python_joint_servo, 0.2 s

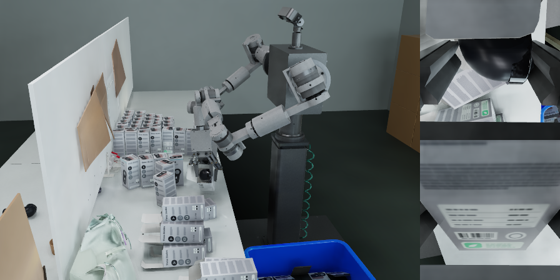R joints 152 -99 -134 -61 43 97 -11, 345 23 90, 3 13 -99, 98 -21 0, 69. L joints 27 94 -30 -78 -58 111 15, 365 125 168, -7 14 -99, -98 20 10, 53. Camera 502 1778 935, -9 -94 -34, -100 10 0
right.servo_j([2.652, -1.721, -2.341, -1.063, 0.748, 1.685, -0.199])
right.gripper.move(0.069)
left.servo_j([0.475, 1.649, -0.519, -1.356, -1.018, 1.937, 0.261])
left.gripper.move(0.053)

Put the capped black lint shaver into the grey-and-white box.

right.gripper.move(0.065)
left.servo_j([0.476, 1.654, -0.515, -1.348, -1.017, 1.933, 0.263])
left.gripper.move(0.047)
